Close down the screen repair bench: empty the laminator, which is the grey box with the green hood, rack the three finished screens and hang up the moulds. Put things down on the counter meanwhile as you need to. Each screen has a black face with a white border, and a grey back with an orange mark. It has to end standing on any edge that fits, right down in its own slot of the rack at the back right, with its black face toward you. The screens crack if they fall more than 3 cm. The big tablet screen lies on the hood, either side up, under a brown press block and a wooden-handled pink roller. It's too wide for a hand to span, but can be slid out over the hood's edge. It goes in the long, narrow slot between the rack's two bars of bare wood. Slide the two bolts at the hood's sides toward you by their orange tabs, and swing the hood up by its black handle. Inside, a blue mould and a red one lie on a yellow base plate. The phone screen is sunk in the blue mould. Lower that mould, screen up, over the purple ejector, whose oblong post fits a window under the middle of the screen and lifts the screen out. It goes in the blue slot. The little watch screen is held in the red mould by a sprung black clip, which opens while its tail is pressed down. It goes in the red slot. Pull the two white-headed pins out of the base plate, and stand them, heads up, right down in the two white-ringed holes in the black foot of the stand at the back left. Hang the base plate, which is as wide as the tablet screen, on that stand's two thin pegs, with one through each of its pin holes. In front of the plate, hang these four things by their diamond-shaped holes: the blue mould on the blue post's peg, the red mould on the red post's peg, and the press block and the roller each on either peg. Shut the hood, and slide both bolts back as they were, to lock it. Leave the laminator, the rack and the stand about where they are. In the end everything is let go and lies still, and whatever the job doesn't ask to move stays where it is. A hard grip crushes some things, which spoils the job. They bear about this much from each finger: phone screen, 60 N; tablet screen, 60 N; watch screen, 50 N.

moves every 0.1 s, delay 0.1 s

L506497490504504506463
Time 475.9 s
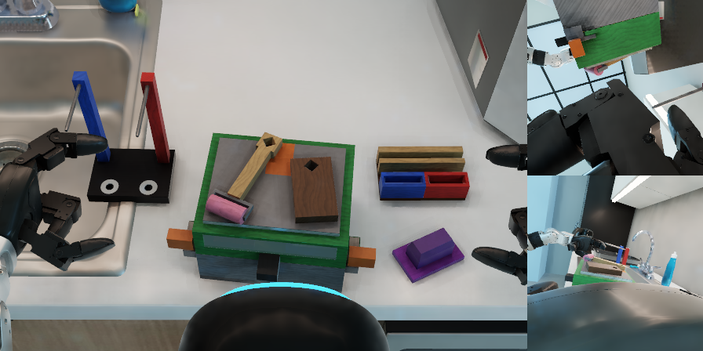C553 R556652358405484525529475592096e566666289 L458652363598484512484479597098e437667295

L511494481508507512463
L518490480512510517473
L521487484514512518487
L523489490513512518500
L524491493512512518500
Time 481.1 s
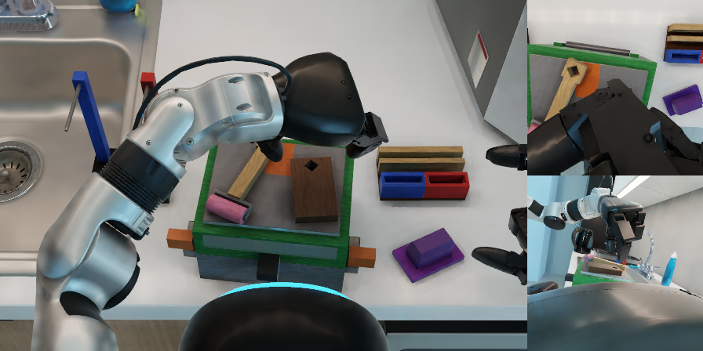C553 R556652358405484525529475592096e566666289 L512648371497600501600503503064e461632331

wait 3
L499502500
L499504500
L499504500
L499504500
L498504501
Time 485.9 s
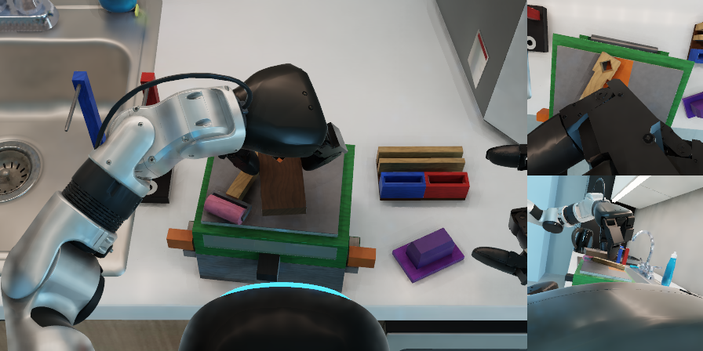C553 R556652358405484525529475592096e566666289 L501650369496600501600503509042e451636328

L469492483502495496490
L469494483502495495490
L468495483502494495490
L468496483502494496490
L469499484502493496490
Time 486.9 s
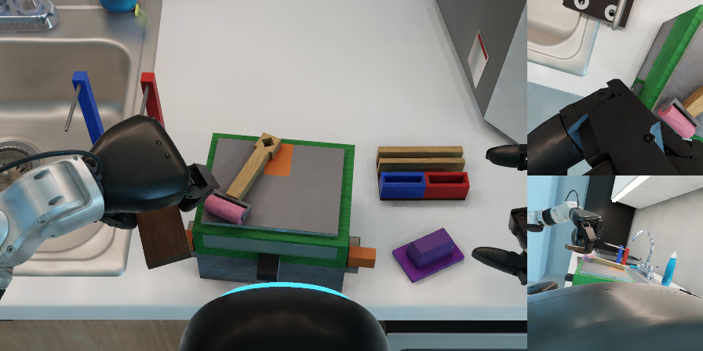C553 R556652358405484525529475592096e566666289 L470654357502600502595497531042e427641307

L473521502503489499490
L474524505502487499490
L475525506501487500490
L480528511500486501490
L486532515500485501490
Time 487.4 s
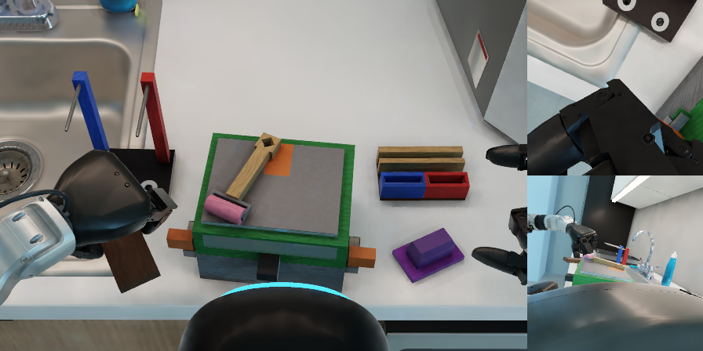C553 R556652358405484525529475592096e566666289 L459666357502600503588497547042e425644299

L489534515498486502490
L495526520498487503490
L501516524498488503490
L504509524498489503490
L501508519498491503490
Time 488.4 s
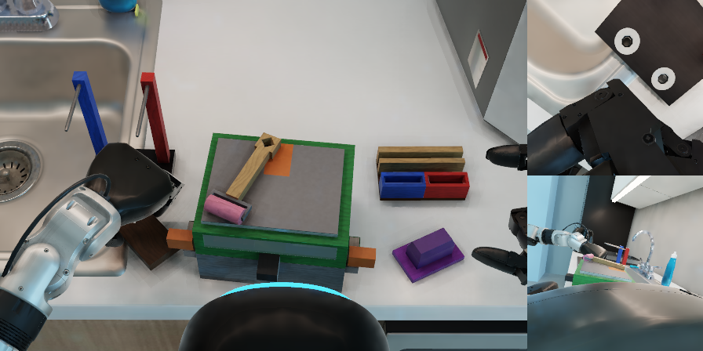C553 R556652358405484525529475592096e566666289 L460680370498600499574502568042e433654308

L499509500
L499507500
L499506500
L499505500
L499504500
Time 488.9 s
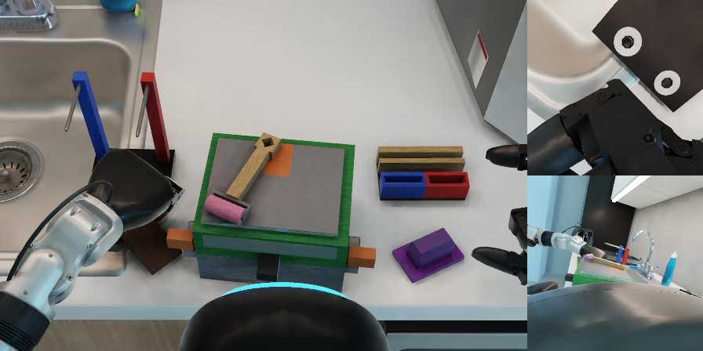C553 R556652358405484525529475592096e566666289 L460683370498600499574502568042e433655307

L498502500
hold
hold
hold
hold
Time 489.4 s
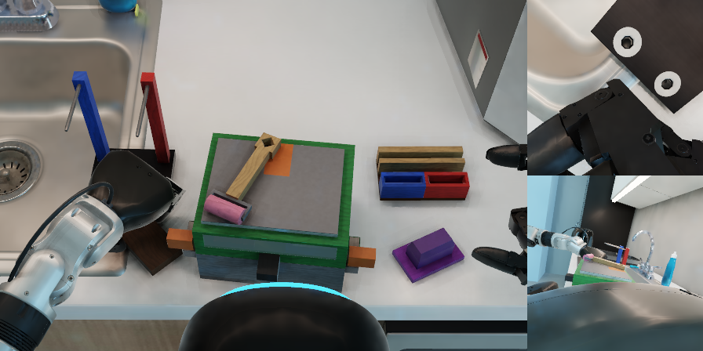C553 R556652358405484525529475592096e566666289 L460683371498600499574502568042e433655307

hold
hold
hold
hold
L499501499500500500521
L500501499499500500521
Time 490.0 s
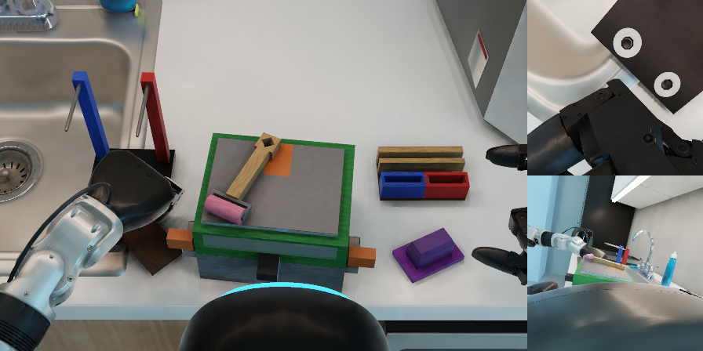C553 R556652358405484525529475592096e566666289 L460683371498600500574501568042e433655307

L500486499499500500514
L500471499500500500510
L499470488503508498481
L497477477505517497479
L499477473506523497486
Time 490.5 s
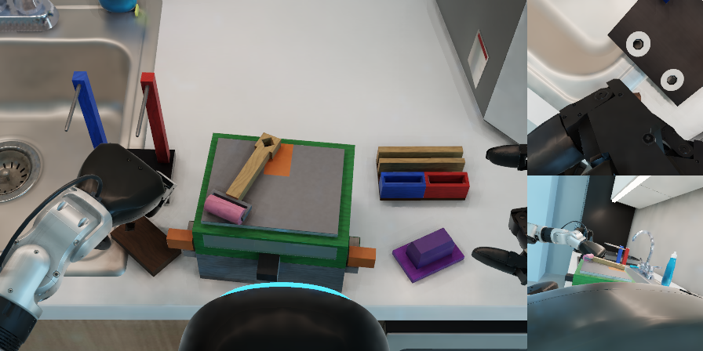C553 R556652358405484525529475592096e566666289 L457678368496600499575504566045e431651306

L505469476507525496494
L513461482508525496500
L519460484507524497500
L526461489507524498500
L530462493507523498500
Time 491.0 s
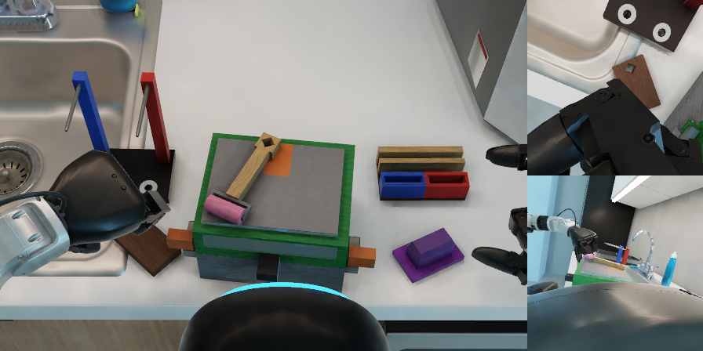C553 R556652358405484525529475592096e566666289 L459666359498600508593499537034e425643300

L532466498507523498500
L531471501505523499500
L530476505504523499500
L529479508503522500500
L529486511503522500500
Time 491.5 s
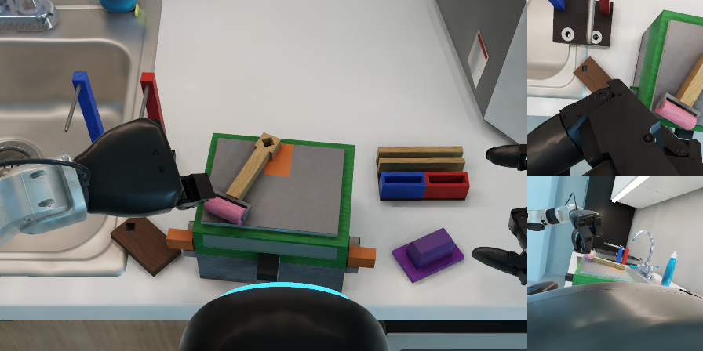C553 R556652358405484525529475592096e566666289 L473651359503598519600496503034e429639310

L530491515503522501500
L529498517502520502500
L525501517502517502500
L521504514501515502500
L515503512501511502500
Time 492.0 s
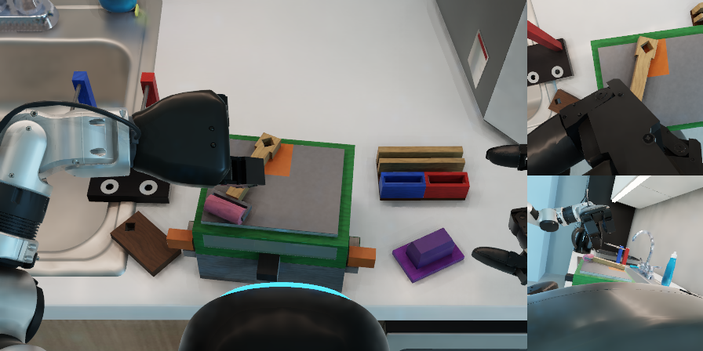C553 R556652358405484525529475592096e566666289 L486648366508597522596498473034e441635323

L512502509501509501500
L511501507501508500500
L511500506502507500500
L510500505501506501500
L509499504501506501500
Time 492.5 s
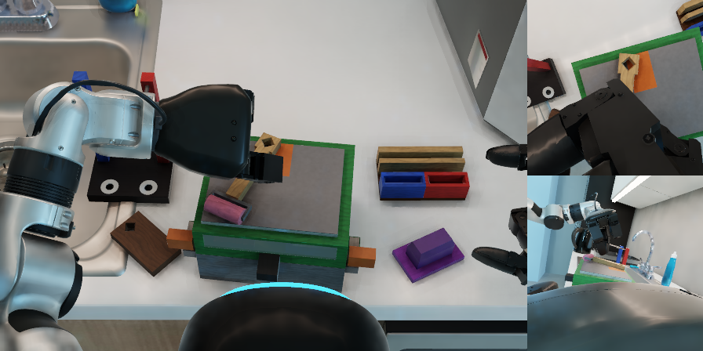C553 R556652358405484525529475592096e566666289 L491651370509597522593500462034e449632328

L510499504501506500500
L510499504501505500500
L509498503501504500500
L507496501501503500500e503491501
L505496500e500493500
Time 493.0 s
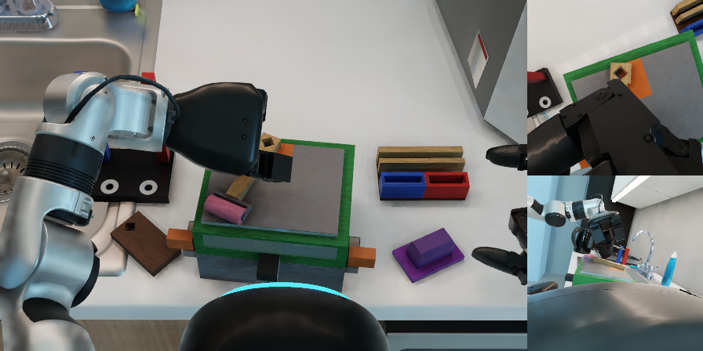C553 R556652358405484525529475592096e566666289 L493652372509597522590502457034e453629329

L506495499501502498500
L506494499501502498500
L505493499501502498500
L504494499
L503497499
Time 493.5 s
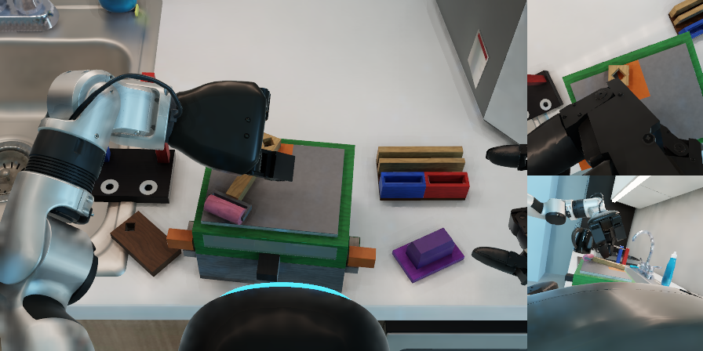C553 R556652358405484525529475592096e566666289 L494651372510597523590502456034e453628329

hold
hold
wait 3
L500505500
L500509501
L501510501
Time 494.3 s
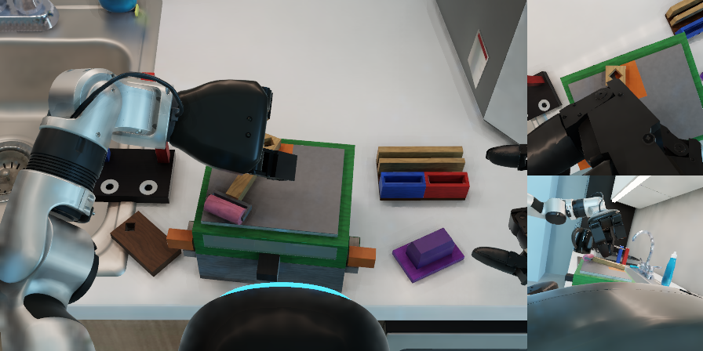C553 R556652358405484525529475592096e566666289 L495651372510597523590501456034e453628329

L500510502
L500511501
L500511501
L500510501
L499508502
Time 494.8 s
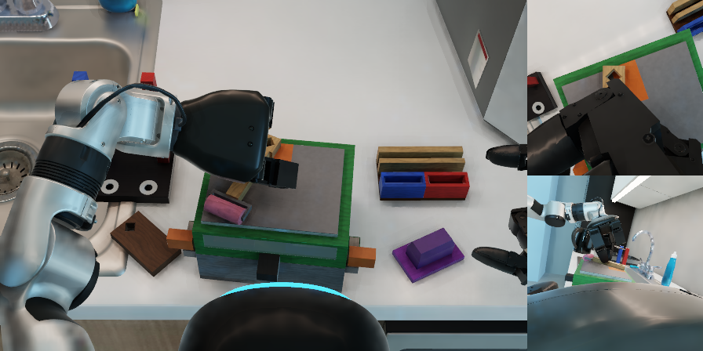C553 R556652358405484525529475592096e566666289 L495655372511597523590500455034e453630329

L499507501
L499505501
L499504500
L500503500
L499503500
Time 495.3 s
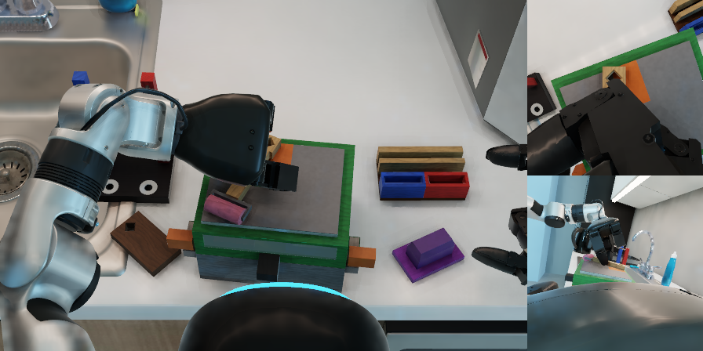C553 R556652358405484525529475592096e566666289 L495656372510597523589501455034e453631330

L499502500500499499468
L500501500501499499468
L500500500500499500479
L499500501500500500490
L499500501500500500490
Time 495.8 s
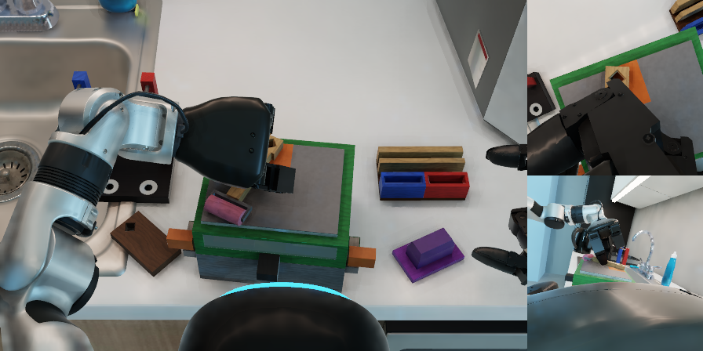C553 R556652358405484525529475592096e566666289 L495657372511597523590501456014e452631329

L500500500500500500490
hold
hold
hold
hold
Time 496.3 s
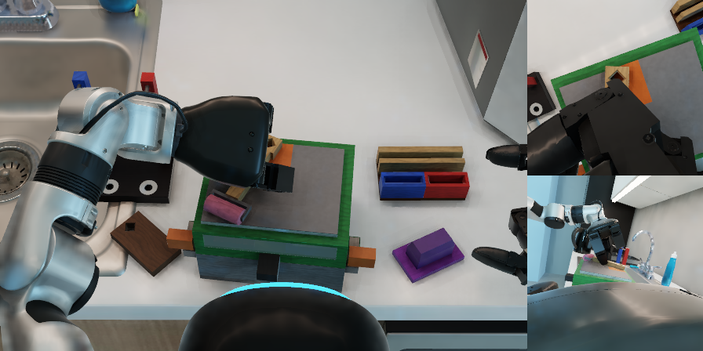C553 R556652358405484525529475592096e566667289 L495657372510597523590501456014e453631329

R496501498504504495460 L500493500
R492502497508508490460 L500485500
R488501495511511485460 L500480500
R487500495512511484460 L500480499
R487499495512511484472 L488478500500493500490
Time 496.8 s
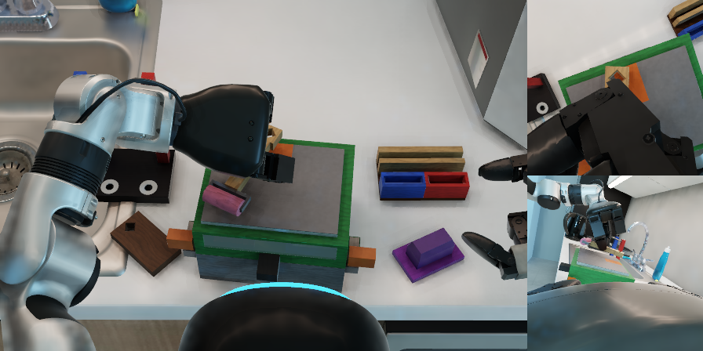C553 R553653357406493534534465587054e564669286 L495652372510597524590501456014e453628329

R488500495512511485484 L476477501501486501490
R491499496508507489493 L481481500501488500490
R491499496508507489500 L481481498501488499490
R490500495509509488500 L476479499501484500490
R491501496508507491500 L480484499500488499490
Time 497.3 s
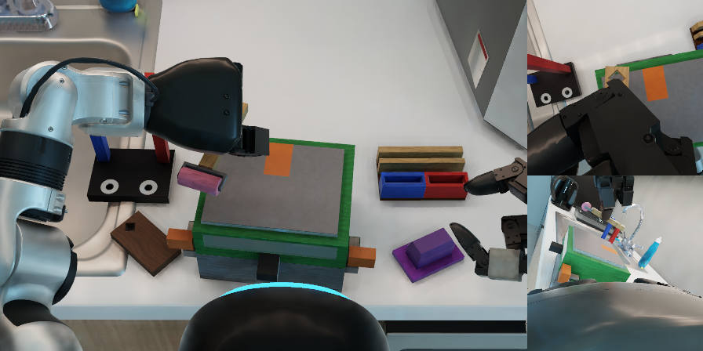C553 R549654355412506547537447576033e561671281 L486644373503596527596505474014e448626327

R490500495508508490500 L481484498500487499490e483495489
R490500494510509488500 L473484498500483500490e480495485
R490500492509509488500 L467485495501479500490
R491499494508507489500 L469489493501480499490
R492499495507506491500 L467493492501479500490
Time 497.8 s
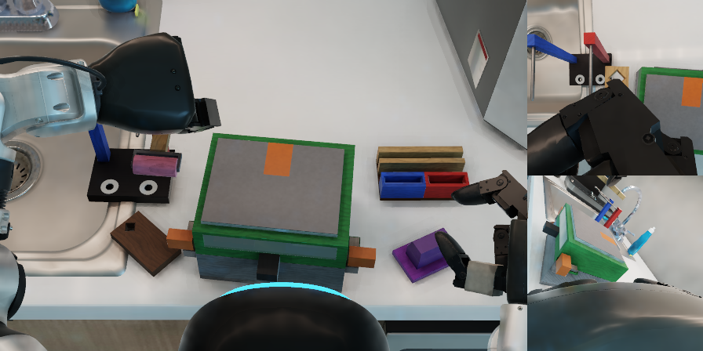C553 R546654353420513559537433565033e558673276 L472637373493596528600507500014e439625321

R492500495506506492500 L468493491502480500490
R492500494506506492500 L468495489502479500490
R493500493506506492500 L468496488502479499490
R494501493506506492500 L470496487502479499490
R493500494506506493500 L472496486502478499490
